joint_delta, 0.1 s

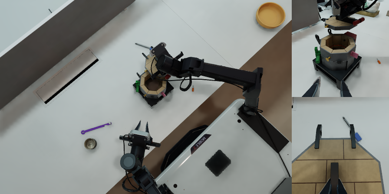R joints 34 111 113 -58 24 32, 447 -91 215, 61 -5 -79, -9 -100 0, 9. L joints -4 55 33 5 49 16, 294 156 225, 57 -79 -21, -81 -58 -1, 27. Camera 204 200 1200, 17 -13 -98, -69 -73 -2

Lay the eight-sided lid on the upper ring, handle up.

R538506521479533534491 L500500500500500500501
